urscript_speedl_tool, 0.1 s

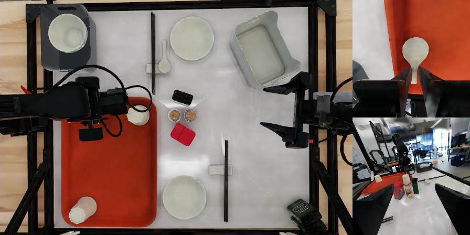R 206 523 26, -99 6 14, 15 17 97, 79. L -277 663 24, -23 97 -2, 7 0 -100, 14. Camera 697, -3 100 0, 100 3 0

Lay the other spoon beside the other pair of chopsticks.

speedl(in_tool([0.000, 0.000, 0.000, 0.00, 0.00, 0.00]), a=5) # right
rq_move(0) # right
speedl(in_tool([0.069, 0.089, -0.170, -0.07, 0.19, -0.42]), a=5) # left
rq_move(255) # left
